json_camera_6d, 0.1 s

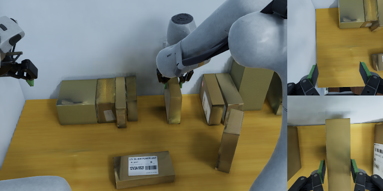R 118 -42 1232, -1 58 81, 100 -4 4, 55. L -352 -33 834, -2 38 92, 100 -5 5, 88. Camera 892, 0 -77 -64
{"right": {"position": [0.118, -0.042, 1.232], "rotation": [-0.053, -0.814, 0.578, 0.999, -0.039, 0.037], "gripper": 0.055}, "left": {"position": [-0.352, -0.033, 0.834], "rotation": [-0.069, -0.923, 0.380, 0.997, -0.054, 0.049], "gripper": 0.088}}

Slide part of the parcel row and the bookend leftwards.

{"right": {"position": [0.118, -0.043, 1.233], "rotation": [-0.053, -0.816, 0.575, 0.999, -0.037, 0.039], "gripper": 0.087}, "left": {"position": [-0.352, -0.033, 0.834], "rotation": [-0.069, -0.923, 0.380, 0.997, -0.054, 0.049], "gripper": 0.088}}
